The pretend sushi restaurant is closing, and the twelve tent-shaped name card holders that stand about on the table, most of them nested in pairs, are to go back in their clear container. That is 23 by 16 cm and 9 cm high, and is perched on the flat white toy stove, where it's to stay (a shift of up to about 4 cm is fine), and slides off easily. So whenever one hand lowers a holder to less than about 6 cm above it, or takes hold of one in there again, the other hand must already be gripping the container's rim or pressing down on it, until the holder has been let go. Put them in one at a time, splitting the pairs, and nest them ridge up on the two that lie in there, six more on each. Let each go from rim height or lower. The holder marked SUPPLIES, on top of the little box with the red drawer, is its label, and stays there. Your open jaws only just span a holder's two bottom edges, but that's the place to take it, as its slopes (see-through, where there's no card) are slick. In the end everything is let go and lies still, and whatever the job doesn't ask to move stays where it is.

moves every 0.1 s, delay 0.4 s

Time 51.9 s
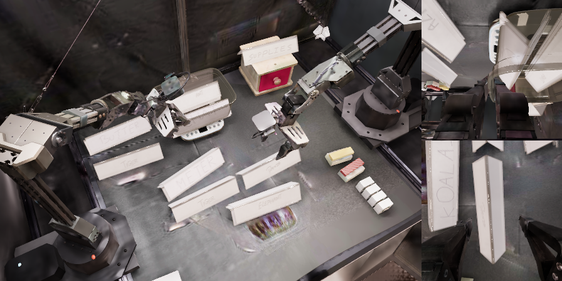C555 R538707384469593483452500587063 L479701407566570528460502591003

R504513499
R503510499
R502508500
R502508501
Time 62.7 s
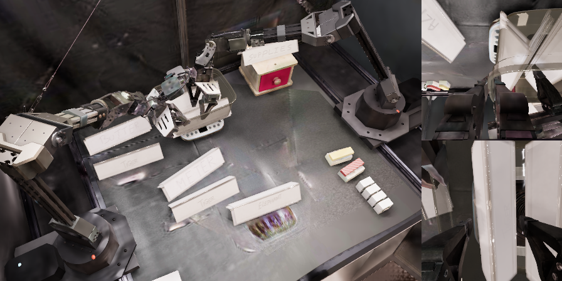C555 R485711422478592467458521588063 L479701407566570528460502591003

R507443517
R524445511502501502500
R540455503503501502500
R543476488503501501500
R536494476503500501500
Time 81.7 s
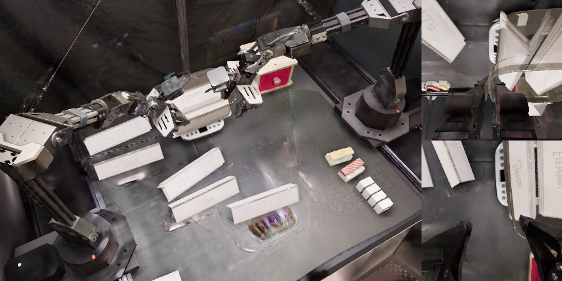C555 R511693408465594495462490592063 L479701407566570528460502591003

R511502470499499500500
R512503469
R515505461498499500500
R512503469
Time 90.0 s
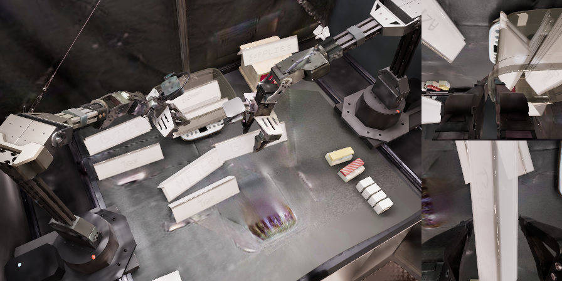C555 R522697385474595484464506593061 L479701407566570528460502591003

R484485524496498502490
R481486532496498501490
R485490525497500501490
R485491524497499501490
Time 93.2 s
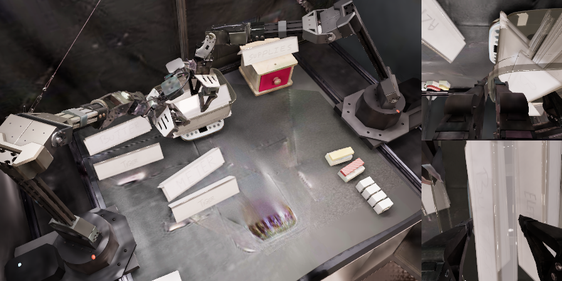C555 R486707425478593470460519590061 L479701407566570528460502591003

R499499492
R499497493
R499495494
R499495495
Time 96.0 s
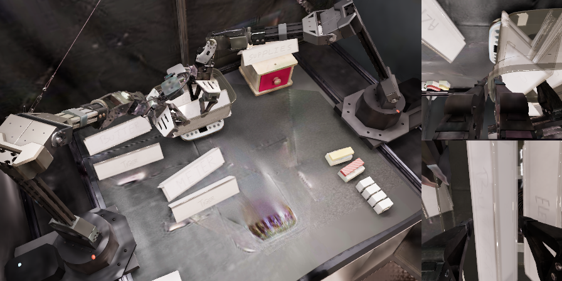C555 R486709422477592469458520589061 L479701407566570528460502591003

hold
hold
hold
R501493502500501501500 L500500500500500500533
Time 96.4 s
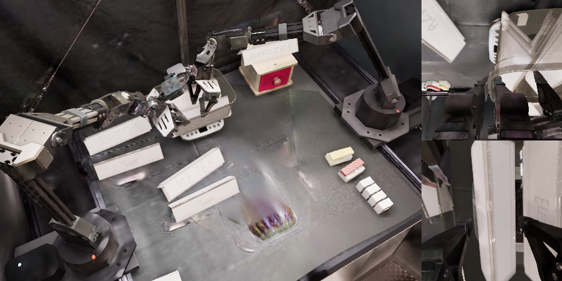C555 R486709422477592469458520589063 L479701407566570528460502591003

R502484505501501503500 L500500500500500500533
R503472509501502505500 L500500500500500500523
R505467512501502505500 L500500500500500500505
R505475512500503504500
R507476512498503509470 L499492500502500499500
R510475511496502515470 L498483500504500499500
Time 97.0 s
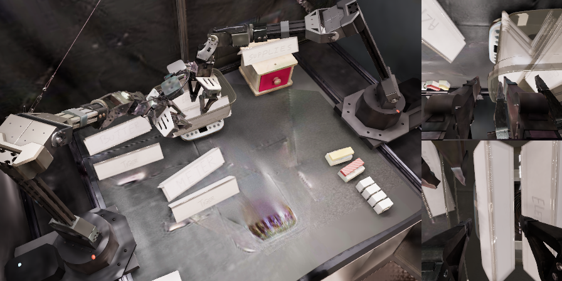C555 R485703422473591469458517589063 L479701407566570528459502591034

R515478506496502518482 L494470498508499498500
R520485500496502517500 L490463497510498498500
R516496499497502510500 L491472498508498498500
R516505495498503508500 L481485494504498502531
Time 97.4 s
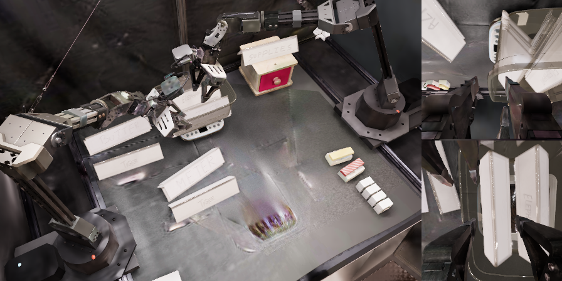C555 R487691424462587468456513589036 L479699407566569529459501591034

R518511492498503508500 L470494489502498506531
R516511492499502506500 L471496490501499506519
R518515488500502506500 L469505489499500509500
R521520486501502506500 L467513487496500512500
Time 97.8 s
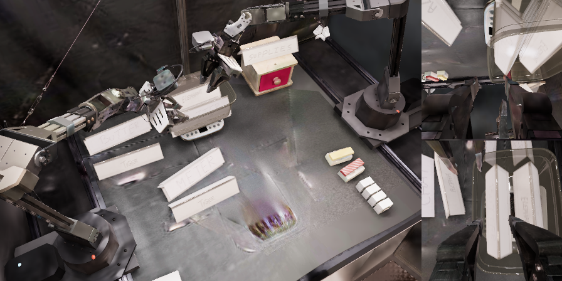C555 R492685423446577466455508589034 L476690406567565536458493590046

R517518489501502504500 L473513489496500510500
R513523492 L472514490495500511500
R511527495500501498500 L468517488494500513500
R509525498501501497500 L475514491495500511500
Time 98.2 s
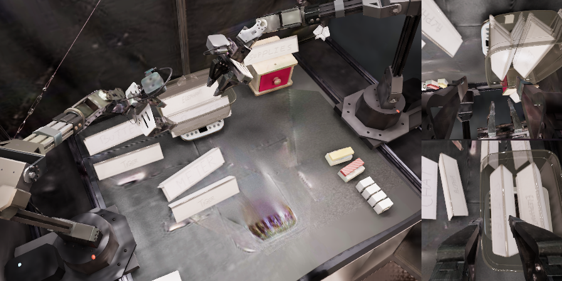C555 R498686420437570467456502590034 L465690401559572536458490590064

R506519499500501497500 L473515491495501512500
R504514500500501497500 L469518488493501514500
R504513501500501497500 L475514491494501511500
R505514501500500497500 L473516491493500512500
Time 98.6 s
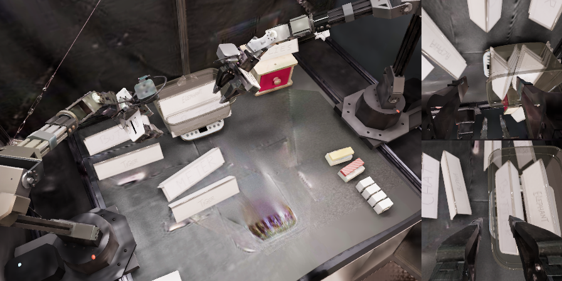C555 R501690417435569468457500590034 L455695398549581531459490590064

R505514501500500496500 L472518490492500514500
R503511501 L474517491493500512500
R502510502 L477517493493501511500
R501508500 L480517494492500509500
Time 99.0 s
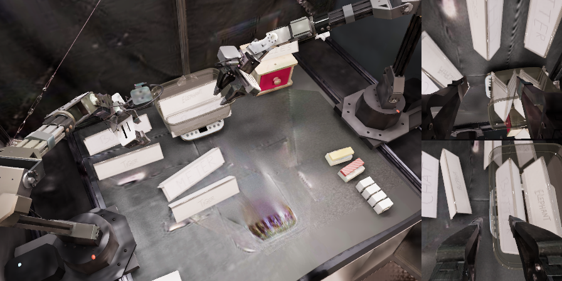C555 R501691417435569469457500590034 L447700394537590524461491592064

R501506501 L483516495493500508500
R500503501 L486513497494500506500
L489509499496500505500
L492508500496499503500
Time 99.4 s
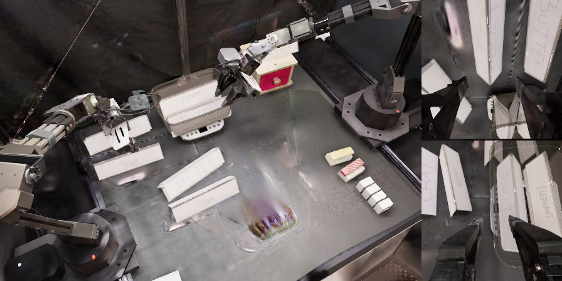C555 R501692417436570469457501590034 L439705391526595517462494592064

L494507502497499502500
L495507503497499501500
L495507504
L496506504498499501500
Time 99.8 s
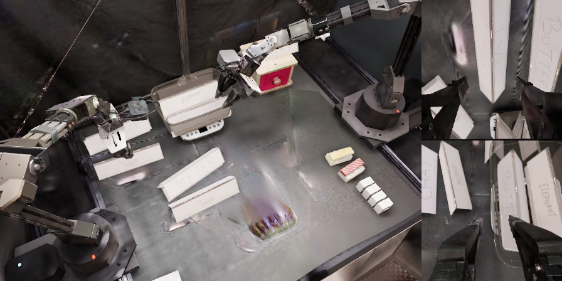C555 R502693417437571469457501590034 L435709389519598510463498593064

L496505504
L498503504
L498501505
L499500505
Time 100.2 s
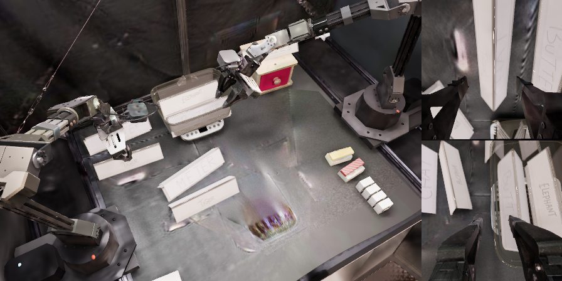C555 R502694417437571469456501590034 L434712388518598506461501592064

L499500504
L499500504
L499499505
L499499504
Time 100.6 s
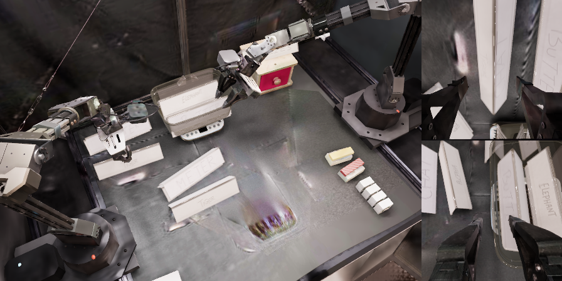C555 R502694417437571469457501590034 L433713388518598505461502592064

L499499503
hold
hold
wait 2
R500502499 L500503500
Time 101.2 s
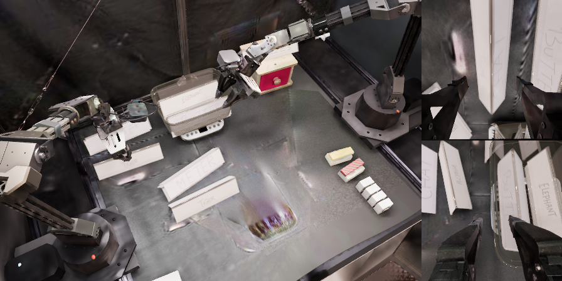C555 R502694417437571469457501590034 L433713389517598506461502592064

R500504499 L500506500
R500507499 L500507500
R501510500 L500508499
R502512500 L500510497
R504513499 L501511495
R503511499500501499500 L500509494
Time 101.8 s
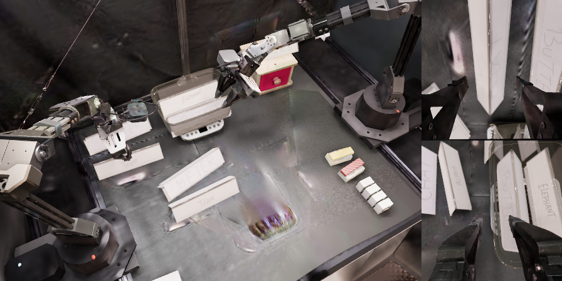C555 R501693417436570469457501590034 L433713390517598506461501592064

R503510499 L500509493
R503510498 L500510494
R504510498 L500512493497501500500
R504510497 L500512493
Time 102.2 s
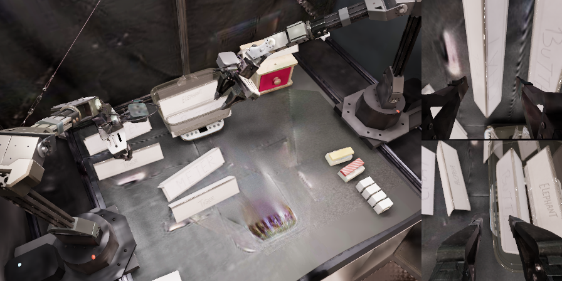C555 R501696417436570469458501591034 L433715391517598508460500592064

R504511497 L501511493
R504511497 L500511493
R504511497 L500512493
R504510497 L500512493
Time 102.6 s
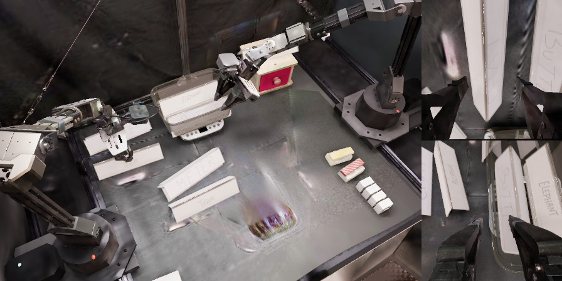C555 R501697418435570470458501591034 L433718391517598507461501592064

R503510497 L500512493
R504509497 L500510493
R504508497 L501510493
R504506497 L500511492
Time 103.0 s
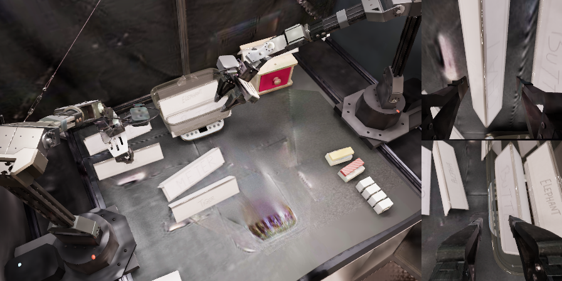C555 R501699418435570470458501591034 L433720391517598506461501592064

R504506497 L500511492
R504506497 L500511492
R504506497 L500510492
R502504497 L500510492
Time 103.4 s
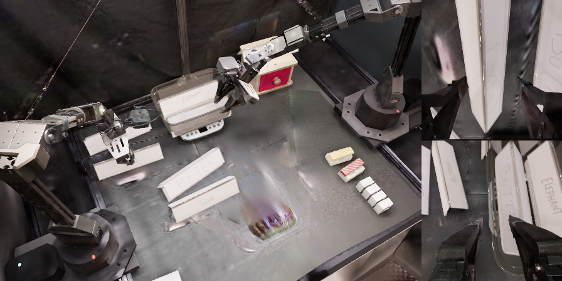C555 R501700418435570470458501591034 L433723391517598506461501592064

R501502497 L500510492
R501502498 L500510492
L500510492
R500500500 L500500500500500500500
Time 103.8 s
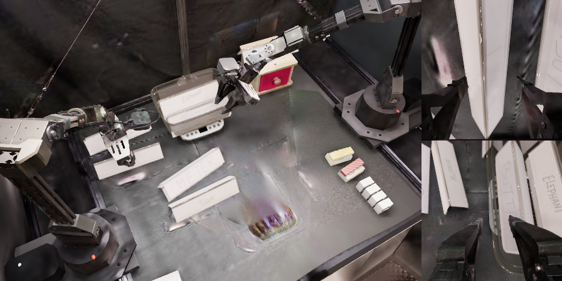C555 R501701417436570470458501591034 L433725391517598506461501592064

R500500500 L500500500
hold
hold
hold
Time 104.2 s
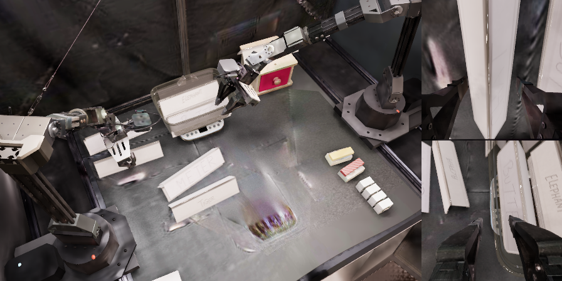C555 R502701417436571469458501591034 L433727391517598506460501592064

R500500500500500500466 L500500499500500500460
R500501500500500500466 L500500499500500500460
R500500500500500500480 L500500499500500500460
L500500499500500500460
L500500499500500500460
hold
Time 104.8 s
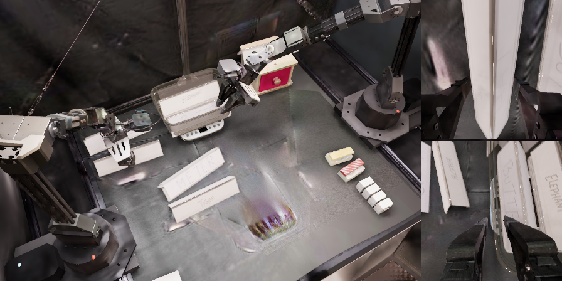C555 R502701417436571469457501591003 L433727392517598506461501592056

L500495499
L500490498
L500480499
L500475501
L501475504
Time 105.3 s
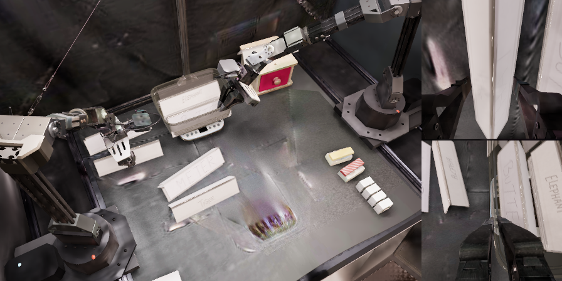C555 R502701417436571469457501590003 L433727391517598506461501592056

L501478504
L501481504
L501483504
L501486504
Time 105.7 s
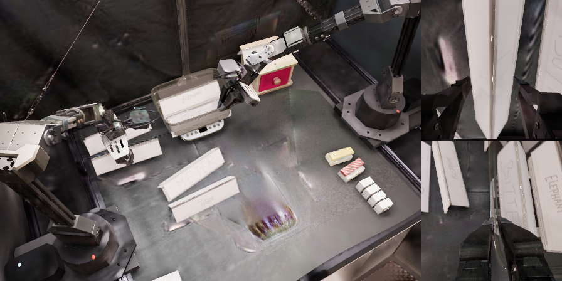C555 R502701417436571469457501590003 L433720390517598505461502592055

L501487504
L501488504
L501488504
L501488504
